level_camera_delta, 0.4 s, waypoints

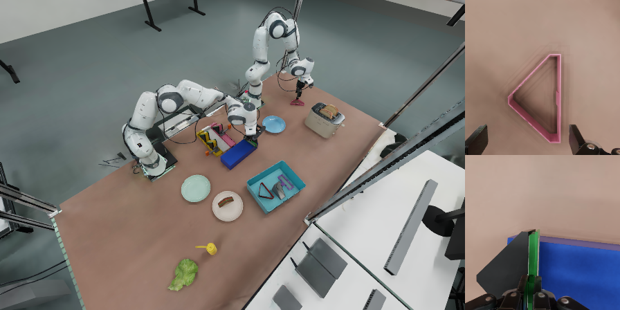R 138 1076 855, 10 99 10, -67 15 -72, 7. L 609 1128 1413, 0 100 0, -11 0 -99, 84. Camera 1204, 0 83 55, 100 0 0

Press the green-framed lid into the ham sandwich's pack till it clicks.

R501504502495500505493 L501499500500500500501
